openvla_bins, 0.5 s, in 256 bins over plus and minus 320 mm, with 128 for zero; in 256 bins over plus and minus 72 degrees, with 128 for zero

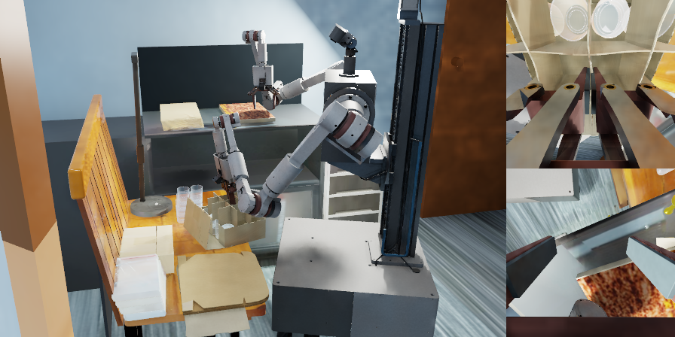R 51 -267 2230, 5 94 33, -98 -1 17, 78. L -81 123 1898, 16 90 41, -49 -29 83, 1. Camera 897, 0 -94 -34

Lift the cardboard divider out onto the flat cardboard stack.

128 128 128 128 128 128 255 128 117 124 128 128 128 0
